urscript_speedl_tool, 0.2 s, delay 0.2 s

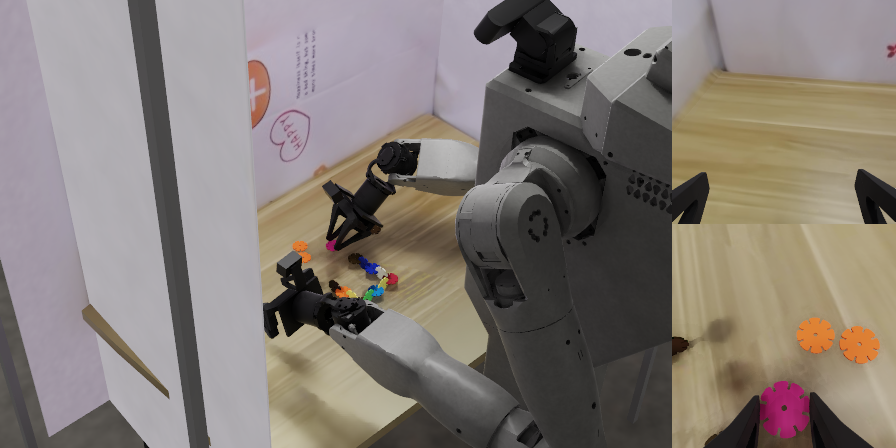R -1 1498 1691, -61 71 -36, -45 6 89, 30. L -123 1407 1433, -72 32 62, 65 0 76, 89. Camera 1542, 0 65 76, 100 0 0

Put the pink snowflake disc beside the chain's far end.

speedl(in_tool([-0.006, -0.042, 0.055, -0.05, -0.01, 0.04]), a=5) # right
rq_move(181) # right
speedl(in_tool([0.000, 0.000, 0.000, 0.00, 0.00, 0.00]), a=5) # left
rq_move(2) # left
